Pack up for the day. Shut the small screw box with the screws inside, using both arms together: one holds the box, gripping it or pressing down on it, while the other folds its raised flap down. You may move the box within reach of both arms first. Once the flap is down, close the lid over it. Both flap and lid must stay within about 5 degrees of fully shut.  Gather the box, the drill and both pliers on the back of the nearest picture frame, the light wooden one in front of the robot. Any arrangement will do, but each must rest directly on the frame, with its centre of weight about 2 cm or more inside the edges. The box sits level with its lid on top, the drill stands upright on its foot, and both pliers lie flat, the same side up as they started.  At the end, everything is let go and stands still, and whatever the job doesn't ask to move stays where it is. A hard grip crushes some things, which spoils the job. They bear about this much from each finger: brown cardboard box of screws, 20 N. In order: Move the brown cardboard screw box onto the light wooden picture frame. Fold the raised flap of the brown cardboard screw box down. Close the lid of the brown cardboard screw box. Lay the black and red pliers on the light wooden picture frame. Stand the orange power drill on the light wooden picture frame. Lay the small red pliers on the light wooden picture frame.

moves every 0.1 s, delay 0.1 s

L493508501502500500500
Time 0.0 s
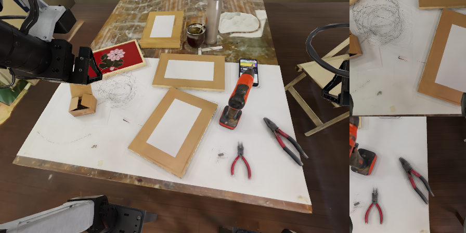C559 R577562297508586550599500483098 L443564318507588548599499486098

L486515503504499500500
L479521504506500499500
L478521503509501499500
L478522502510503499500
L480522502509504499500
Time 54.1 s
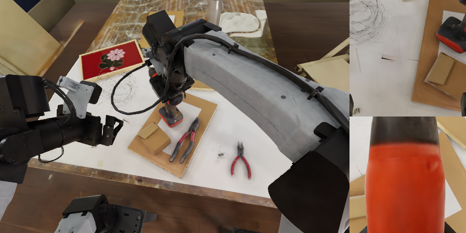C559 R487598332476590536584501554046 L447594307518576563597498474098

hold
R501498500
R501498500
R501498501
R501498501
R501498501
R500497501
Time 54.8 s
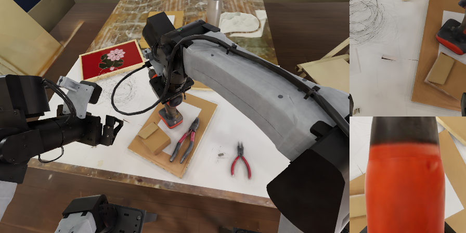C559 R487599331476591535584501555046 L447594307518576563597498474098

R500497502
R500497502
R500503502
R500507502
R500508501
R501508500
R503510497499500499540
R503509497499500499540
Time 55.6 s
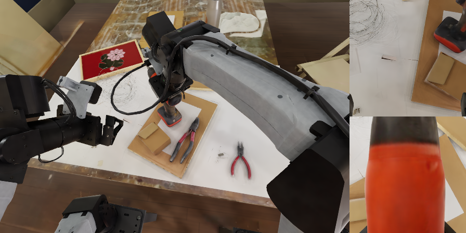C559 R486598333475589537584501555050 L447594307518576563597498474098

R504510495498500498533
R507517491495500496500
R507520492494500496500
R507520492494500496500
R505516494496500497500
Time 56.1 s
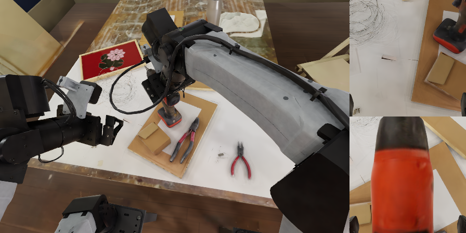C559 R486597333473588539584501555087 L447594307518576563597498474098

R503511496497500498500
R503496496
R504481496
R503465497
R500450500505500503500
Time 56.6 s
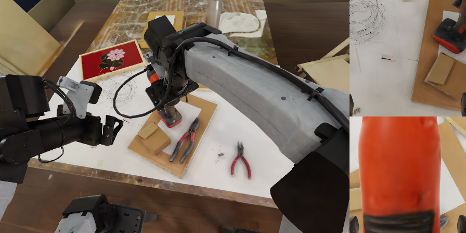C559 R489599329478592532584501555087 L447594307518576563597498474098

R500447500505500503500
R501446498505500503500
R506452495505503503500
R512462490503505503500
R520482483500509502496
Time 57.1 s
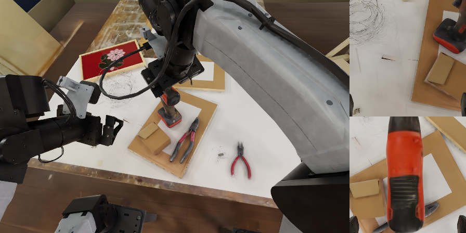C559 R491582326477591533584501555087 L447594307518576563597498474098

R525491480500512502500
R529503478499514501494
R530512481499516501500
R532519483498517500495
R533520482497517500500
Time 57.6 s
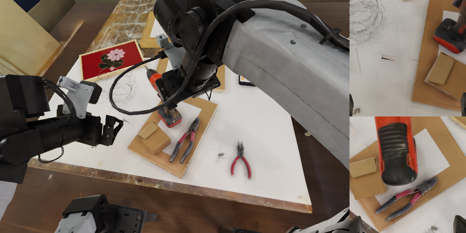C559 R500582315480593532589503545079 L447594307518576563597498474098

R532518482497517500495
R531517483497517500500
R531517483498517500494
R531518483498517500500
R531519483498517499495
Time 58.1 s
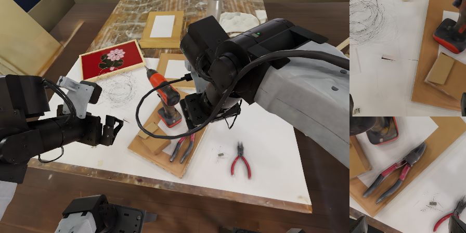C559 R511591306487595529595504530072 L447594307518576563597498474098

R531519483498517499500
R531520483497518499495
R531519483497517499500
R530519483498517499495
R530520483498517499500
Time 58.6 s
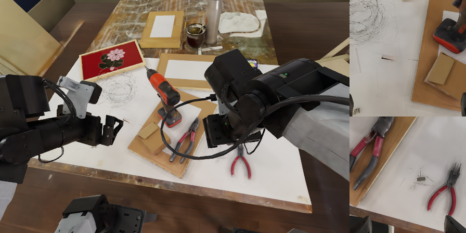C559 R525601295494597523599504510063 L447594307518576563597498474098

R531520482498517499495
R531521482498516499500
R530523484498516499495
R529525487498515499500
R526530495498513498500
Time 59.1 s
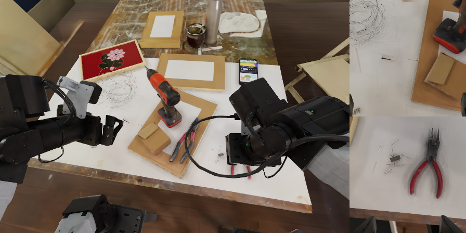C559 R537610285499598519600503491055 L447594307518576563597498474098

R523532502498511498500
R515524504498507499500
R511522507498504499500
R508522511
R507523511498501499500
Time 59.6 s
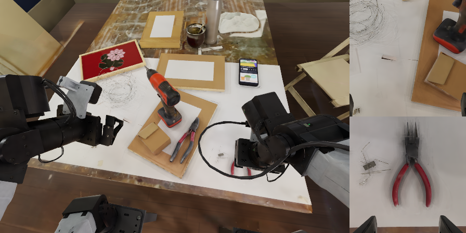C559 R544620286501598519598503480055 L447594307518576563597498474098

R506521508497501499500
R504518508497501499500
R503515507
R503514506
R504513505
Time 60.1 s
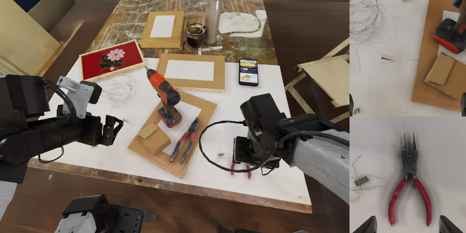C559 R545626290502598517598502480055 L447594307518576563597498474098

R504513505
R503513505
R503511504
R503509502
R502507501
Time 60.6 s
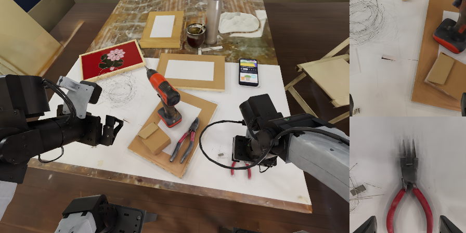C559 R545628291502598517598502480055 L447594307518576563597498474098

R502506501
R502506501
R502506501
R501505501
R500503500
hold
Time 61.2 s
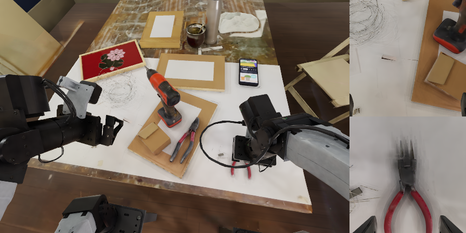C559 R546630292502599516598501479055 L447594307518576563597498474098

hold
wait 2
R502505509
R504510517
R504517519
R502518519
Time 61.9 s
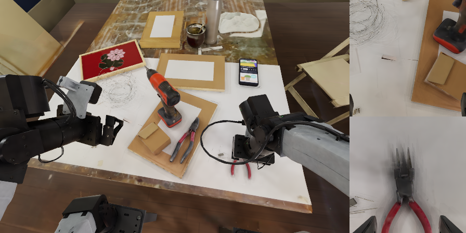C559 R547633294503599515597500478055 L447594307518576563597498474098

R501516515
R500515509
R500509503
R500505499
R499501499500500500460
